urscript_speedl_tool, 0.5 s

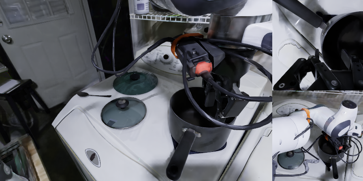R 165 267 276, 1 100 0, -3 0 100, 53. Camera 433, -5 57 82, 100 8 0

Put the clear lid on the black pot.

speedl(in_tool([0.210, 0.179, -0.008, -0.02, -0.15, -0.20]), a=5)
rq_move(0)
